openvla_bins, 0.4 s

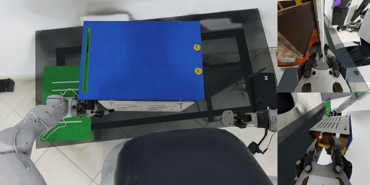R 325 107 827, -92 6 39, -39 -32 -86, 39. L -118 72 970, 99 3 13, 0 98 -20, 4. Camera 1056, 0 -20 -98

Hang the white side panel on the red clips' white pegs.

128 128 128 128 128 128 85 128 128 128 128 128 128 0
